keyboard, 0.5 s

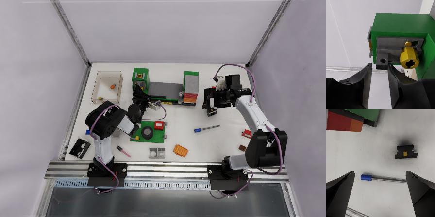R 254 818 489, -32 82 47, 94 24 24, 89. L -138 809 592, 21 -6 98, 2 100 6, 27. Camera 956, 0 87 50, 100 1 0

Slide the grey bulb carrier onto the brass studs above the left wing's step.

-
